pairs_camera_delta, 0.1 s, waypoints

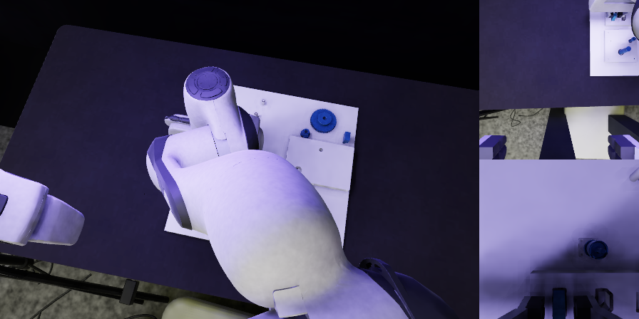R -49 -26 830, 0 33 94, 98 19 -7, 22. L -291 83 494, 1 35 94, 98 20 -8, 78. Camera 807, 0 -33 -94

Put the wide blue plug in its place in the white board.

R: position x=+22 y=-13 z=-40 grip=+1 | L: grip=+1
